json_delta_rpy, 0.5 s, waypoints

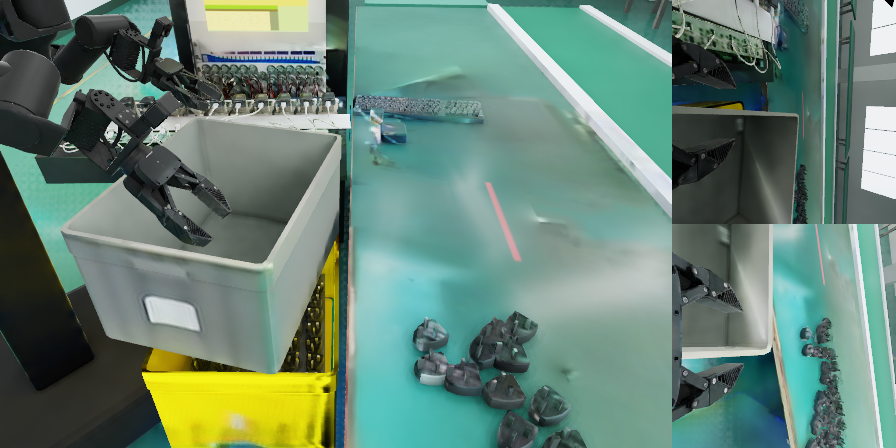R 46 -642 212, 41 -58 -70, -84 -55 -3, 72. L 336 -182 215, 45 -77 -45, -85 -53 6, 71. Camera -255 -1231 687, 56 58 -59, 72 -70 0

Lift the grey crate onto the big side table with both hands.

{"right": {"position": {"x": -18.9, "y": -12.1, "z": -13.1}, "rotation": {"roll": -0.8, "pitch": 1.6, "yaw": -2.2}, "grip": 0.65}, "left": {"position": {"x": -7.5, "y": -2.6, "z": -20.3}, "rotation": {"roll": 3.8, "pitch": -1.3, "yaw": -1.7}, "grip": 0.65}}
